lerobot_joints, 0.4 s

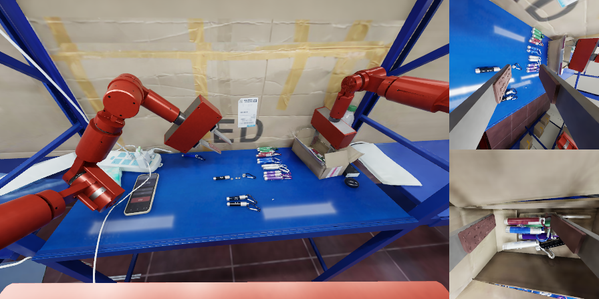R joints 19 78 -40 -33 118 79 94, 640 -426 45, 19 -16 -97, -97 -21 -15, 84. L joints -153 -97 134 -97 -52 92 -88, 523 4 153, 25 -66 -71, 11 -71 70, 42. Torso joints 557. Base. Head 0 38. Camera 107 2 462, 79 -1 -62, 0 -100 0
{"right_j1.pos": 18.7, "right_j2.pos": 78.3, "right_j3.pos": -40.4, "right_j4.pos": -33.4, "right_j5.pos": 118.0, "right_j6.pos": 79.0, "right_j7.pos": 94.1, "right_grip.pos": 90, "left_j1.pos": -153.5, "left_j2.pos": -97.3, "left_j3.pos": 134.3, "left_j4.pos": -97.0, "left_j5.pos": -51.6, "left_j6.pos": 92.1, "left_j7.pos": -88.3, "left_grip.pos": 45, "t1.pos": 556.6, "forward.pos": 0.0, "left.pos": 0.0, "turn_left.pos": 0.0, "pan.pos": 0.0, "tilt.pos": 38.0}

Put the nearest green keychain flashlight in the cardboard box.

{"right_j1.pos": 28.5, "right_j2.pos": 78.2, "right_j3.pos": -40.5, "right_j4.pos": -38.3, "right_j5.pos": 116.8, "right_j6.pos": 80.9, "right_j7.pos": 96.1, "right_grip.pos": 88, "left_j1.pos": -153.5, "left_j2.pos": -97.3, "left_j3.pos": 134.3, "left_j4.pos": -97.0, "left_j5.pos": -51.6, "left_j6.pos": 92.1, "left_j7.pos": -88.3, "left_grip.pos": 44, "t1.pos": 556.6, "forward.pos": -0.1, "left.pos": 0.0, "turn_left.pos": 0.0, "pan.pos": 0.0, "tilt.pos": 38.0}
